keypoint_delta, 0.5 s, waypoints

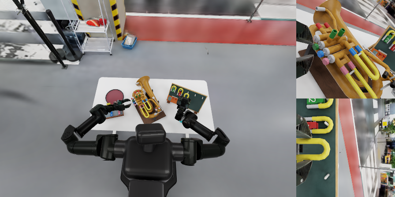R 334 1230 662, 38 40 83, 91 0 -42, 45. L -176 1268 632, 63 58 51, 12 59 -80, 24. Camera 1415, -1 88 47, 100 1 0

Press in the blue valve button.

R510503517514502494491502504 L500500500500497504501503496
